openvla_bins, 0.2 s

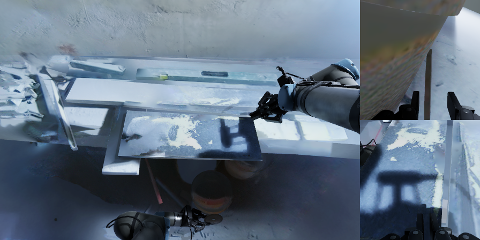R 277 -15 805, -74 42 52, -9 -84 54, 11. L 164 601 1287, 95 16 27, 12 60 -79, 39. Camera 1477, -3 -53 -85

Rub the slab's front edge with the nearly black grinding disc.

128 128 128 128 128 128 32 131 128 129 128 128 128 112
